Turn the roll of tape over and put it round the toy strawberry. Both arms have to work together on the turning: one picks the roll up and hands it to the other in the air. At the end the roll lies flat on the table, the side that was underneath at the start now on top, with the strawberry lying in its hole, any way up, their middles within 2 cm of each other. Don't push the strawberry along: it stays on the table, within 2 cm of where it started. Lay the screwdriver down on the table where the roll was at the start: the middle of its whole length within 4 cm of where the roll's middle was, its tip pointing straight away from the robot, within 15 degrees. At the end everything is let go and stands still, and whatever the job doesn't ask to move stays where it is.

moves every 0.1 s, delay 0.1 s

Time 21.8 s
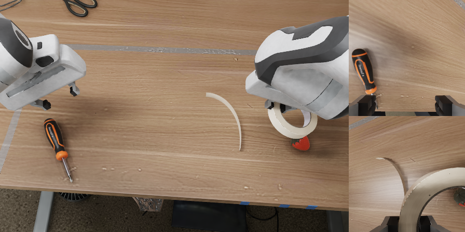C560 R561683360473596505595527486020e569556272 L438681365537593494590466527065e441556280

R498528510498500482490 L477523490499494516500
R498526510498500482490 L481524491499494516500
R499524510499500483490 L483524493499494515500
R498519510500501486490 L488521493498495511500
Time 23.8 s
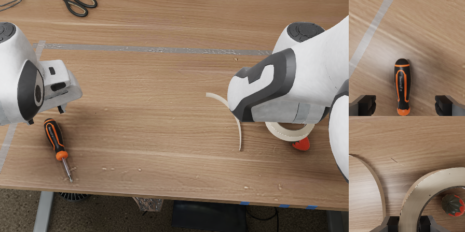C560 R562695363500600501599500486020e561560283 L426695362500600500591500541065e438559286

hold
hold
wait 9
R510505495 L498514500
R520510490 L497529499500498500500
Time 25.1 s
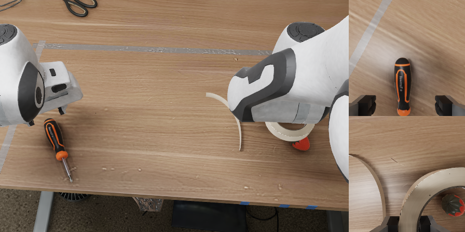C560 R562695363500600501599500486020e561561284 L426696362500600500591500541065e437560288

R526514487 L496539498500497500500
R527522484 L498550497499497499500
R524527484 L499555498
R519528486 L500553500
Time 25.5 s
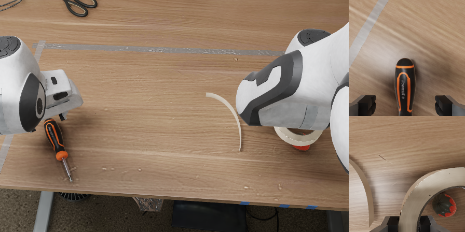C560 R570700360501600500599499486020e562562286 L424706361500600501590500543065e435563295

R511532490 L500542503
R505532493 L500530504
R501531496 L499520505
R499525498 L499512505
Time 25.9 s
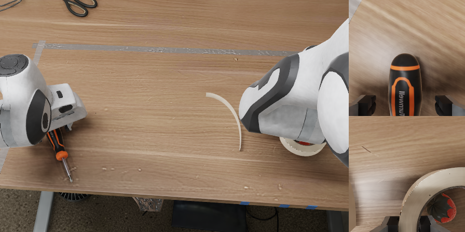C560 R572708357501600500599499486020e561565292 L425716361500600500590500543065e433569303

R499521500 L499508504
R500518502 L499507503
R500515502 L499507502
R501514502 L499507501
